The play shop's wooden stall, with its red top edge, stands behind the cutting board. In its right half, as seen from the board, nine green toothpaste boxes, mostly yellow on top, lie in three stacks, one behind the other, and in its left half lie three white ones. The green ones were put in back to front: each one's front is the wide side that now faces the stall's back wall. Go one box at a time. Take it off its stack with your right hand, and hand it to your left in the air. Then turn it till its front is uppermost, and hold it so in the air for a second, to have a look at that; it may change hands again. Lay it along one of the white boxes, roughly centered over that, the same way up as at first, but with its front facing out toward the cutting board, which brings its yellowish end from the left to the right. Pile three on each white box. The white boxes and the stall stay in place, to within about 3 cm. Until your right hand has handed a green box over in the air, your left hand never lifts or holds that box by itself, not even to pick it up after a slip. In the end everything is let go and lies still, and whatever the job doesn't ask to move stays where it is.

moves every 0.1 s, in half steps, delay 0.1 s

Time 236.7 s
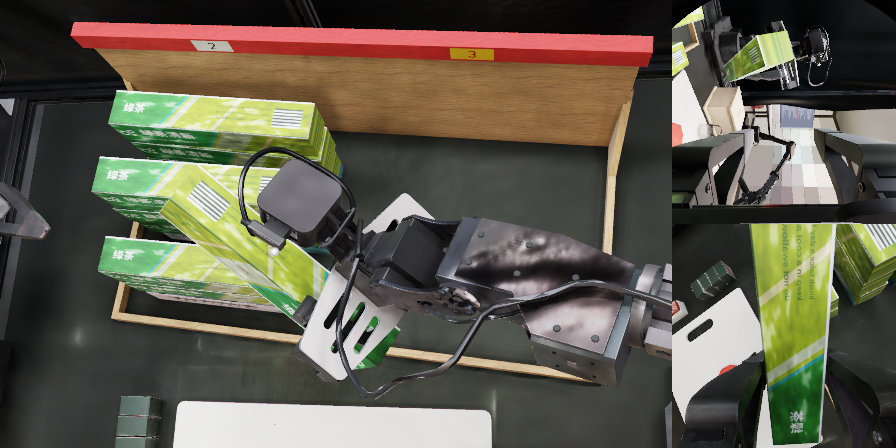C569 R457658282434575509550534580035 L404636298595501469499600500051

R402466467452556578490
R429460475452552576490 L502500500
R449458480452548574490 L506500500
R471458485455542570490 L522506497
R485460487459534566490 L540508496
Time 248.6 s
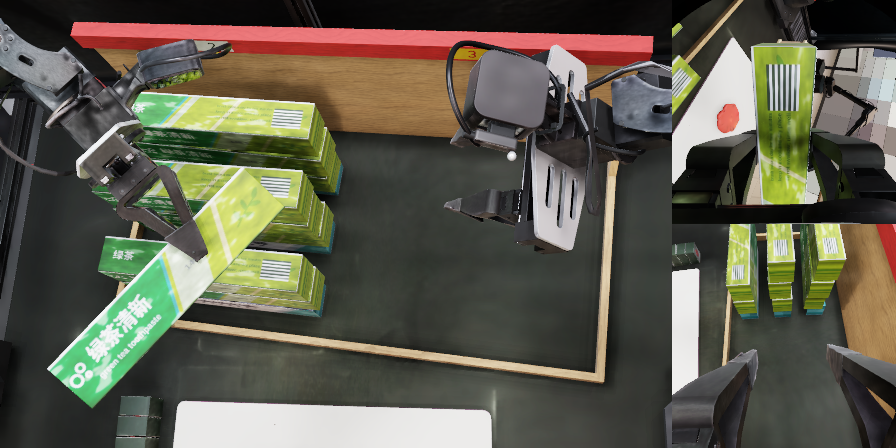C569 R490652308423562511515500599053 L440645292558553438464585538033

L483554519572572543490
L485554521576570536490
L489552523575566526490
L491548524573560516490
L497542522566552507490
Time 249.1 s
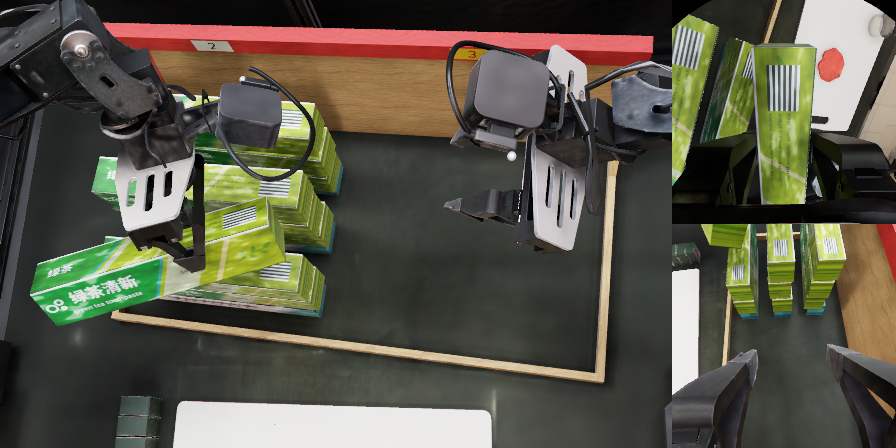C569 R490652308423562511515500599053 L435656295507592461481539590033

L501538522560546501490
L499532516548536500490
L499522514538528496490
L501518512526516495490
L503518512516508493490
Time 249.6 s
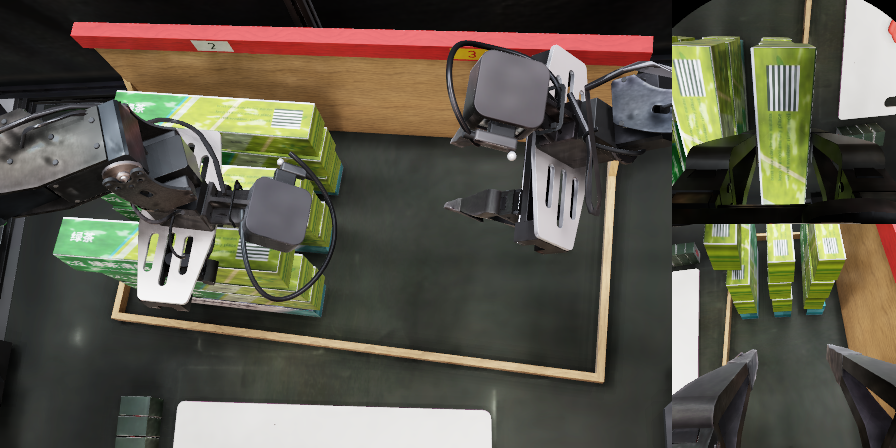C569 R490652308423562511515500599053 L434665297496600495512505599033

L502520510510502496490
L502524508506500496490
L502524508504498496490
L502524508504498496490
L502520508504498496490
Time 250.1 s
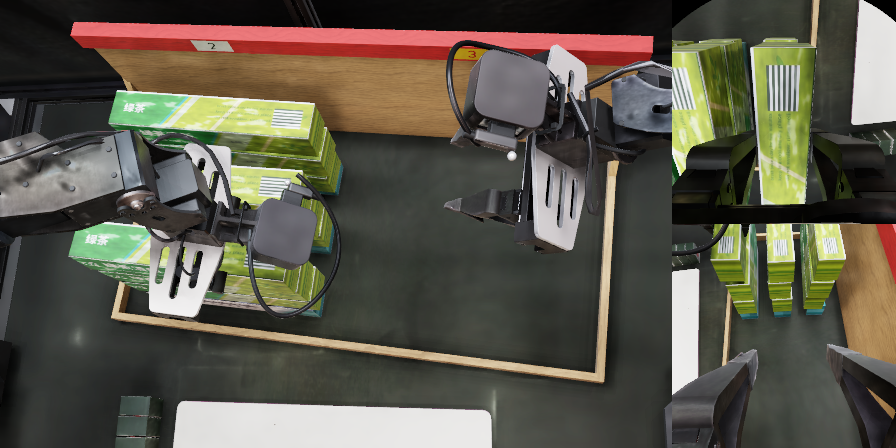C569 R490652308423562511515500599053 L434671297497600499514502599033

L502518508
L502510508
L502502508
L502500508504500498520
L502500508504500498520
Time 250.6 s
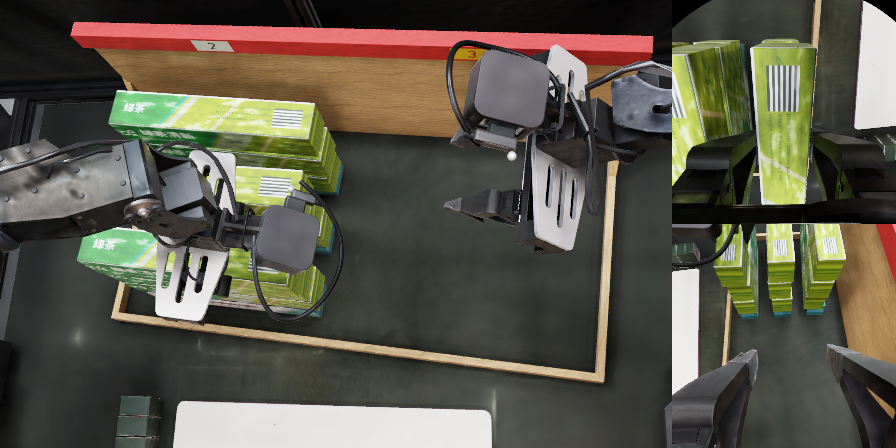C569 R490652308423562511515500599053 L434674297498600499514501599035

L502500508504500498514
L502500508
L502498506
L500498504
L500496502
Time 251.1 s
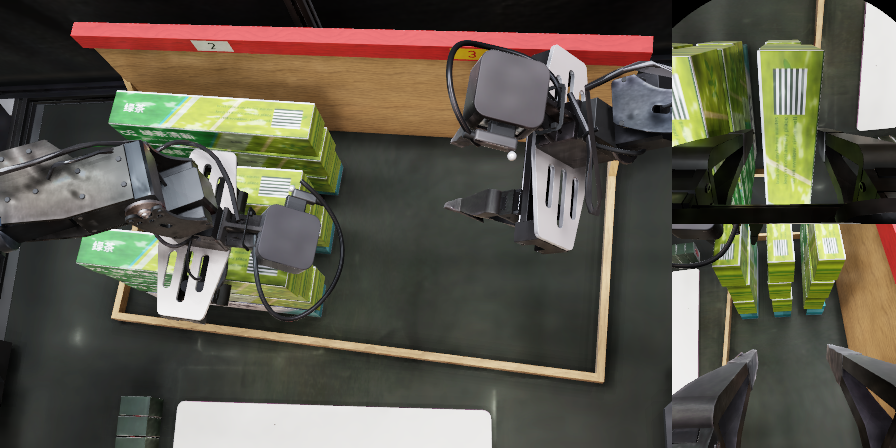C569 R490652308423562511515500599053 L434675298498600500515500599052

hold
hold
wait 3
L500496500
L500490500
L502476500
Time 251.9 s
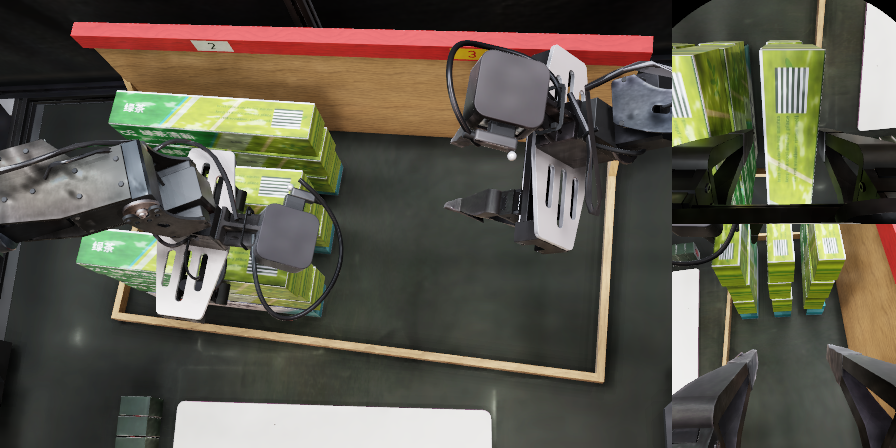C569 R490652308423562511515500599053 L434674298498600500515500599052

L504464502
L506452502
L506446504
L502444500
L498446496
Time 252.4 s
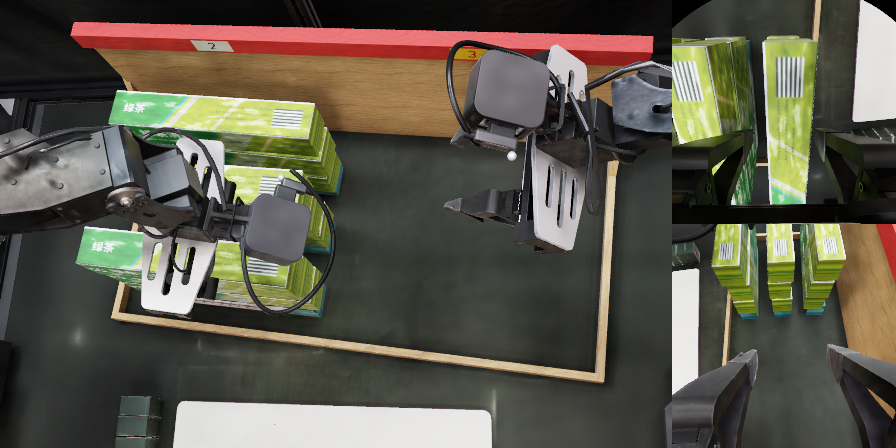C569 R490652308423562511515500599053 L433667298497600500514500599052

L481450483
L469454471
L452462458
L442474453
L442480455
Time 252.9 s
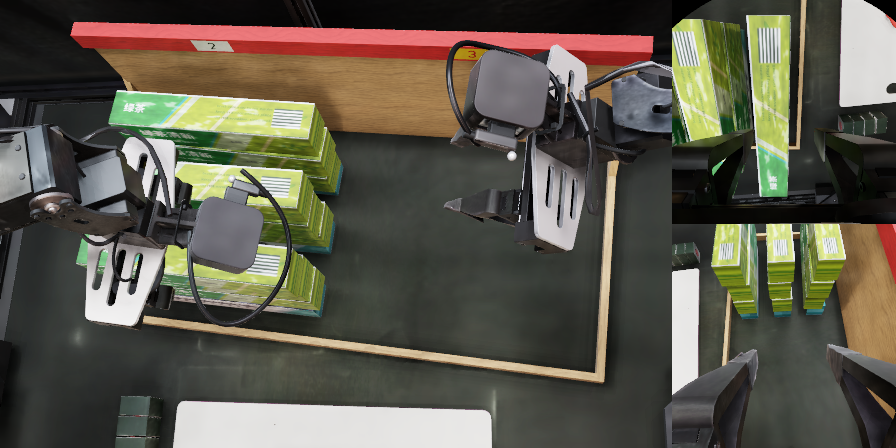C569 R490652308423562511515500599053 L426657293499600501514500599052

L446484459
L465492472
L479498483
L492506490
L496508496
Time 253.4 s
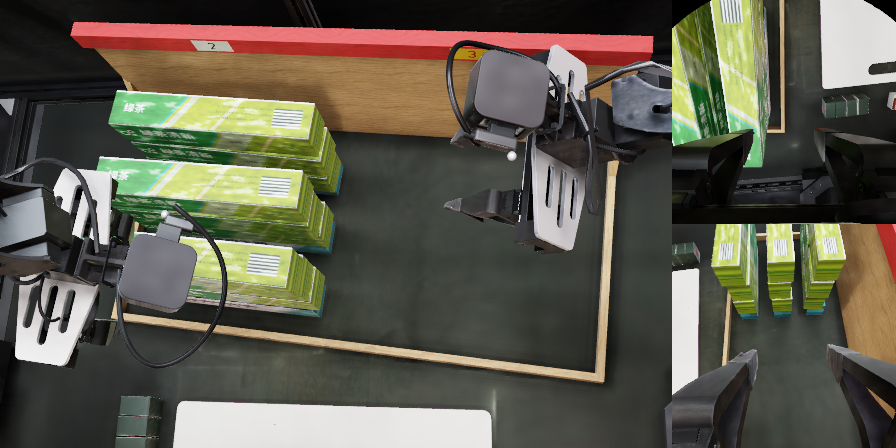C569 R490652308423562511515500599053 L417653286500600501515499599052

L500508498
L500508500
L502508500
L502508500
L502508498
L502508498
L502508498
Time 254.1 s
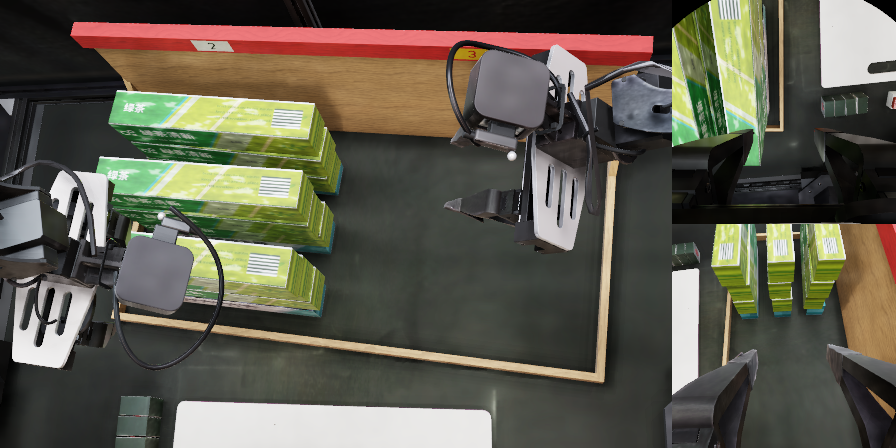C569 R490652308423562511515500599053 L417653286500600501514499599052

L502506500
L502506500
L500504500
hold
hold
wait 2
